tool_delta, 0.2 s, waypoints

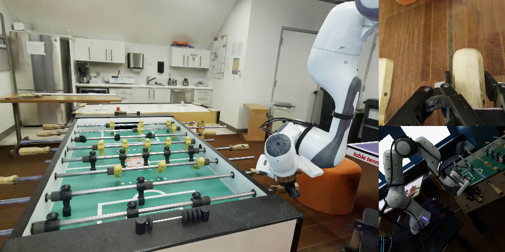R 413 433 789, 45 70 56, 30 47 -83, 44. Camera 500, 1 25 97, 100 -6 0

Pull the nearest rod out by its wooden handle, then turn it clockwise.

R503501498499500501457
